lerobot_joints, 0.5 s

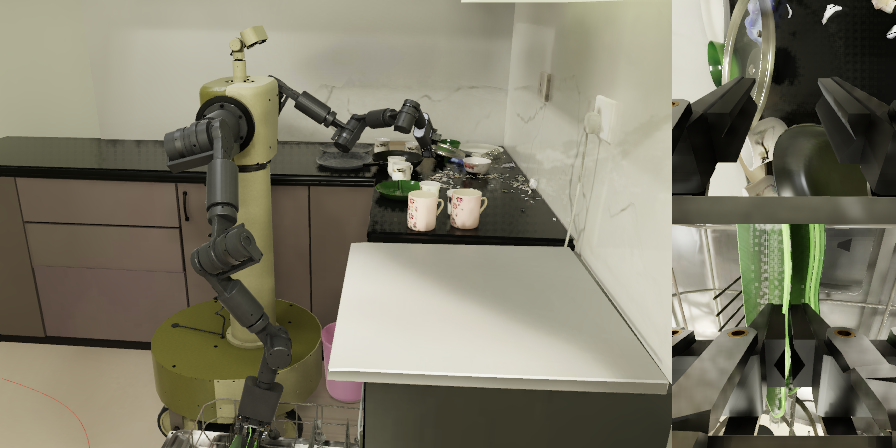R joints -75 41 20 -60 66 49 -78, 115 -556 355, -27 -4 -96, 96 4 -27, 3. L joints -148 -93 144 -62 12 121 -7, 610 477 926, 27 76 -59, -20 -56 -80, 40. Camera 480 -1775 1431, -10 93 -34, 99 11 0
{"right_j1.pos": -74.6, "right_j2.pos": 40.9, "right_j3.pos": 19.8, "right_j4.pos": -60.2, "right_j5.pos": 66.4, "right_j6.pos": 49.4, "right_j7.pos": -78.2, "right_grip.pos": 4, "left_j1.pos": -147.9, "left_j2.pos": -92.9, "left_j3.pos": 143.7, "left_j4.pos": -62.2, "left_j5.pos": 11.8, "left_j6.pos": 120.8, "left_j7.pos": -7.3, "left_grip.pos": 52}

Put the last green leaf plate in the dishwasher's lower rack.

{"right_j1.pos": -74.7, "right_j2.pos": 41.4, "right_j3.pos": 20.0, "right_j4.pos": -59.4, "right_j5.pos": 66.5, "right_j6.pos": 49.1, "right_j7.pos": -78.6, "right_grip.pos": 19, "left_j1.pos": -149.4, "left_j2.pos": -93.6, "left_j3.pos": 144.0, "left_j4.pos": -56.0, "left_j5.pos": 11.2, "left_j6.pos": 118.5, "left_j7.pos": -5.1, "left_grip.pos": 52}
